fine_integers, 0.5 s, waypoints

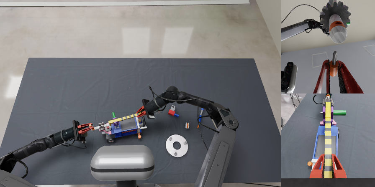R 427 -44 229, -18 68 -71, 97 26 1, 14. L 360 206 247, 25 -93 27, 97 26 0, 12. Camera 65 -30 1208, 45 -3 -89, -3 -100 2
42674,-4401,22939,-14923,-19494,-6241,1392,36013,20560,24703,8460,11004,-11101,1211

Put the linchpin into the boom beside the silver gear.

42675,-4404,22928,-14924,-19510,-6238,0,35912,20565,24179,8459,10988,-11098,0
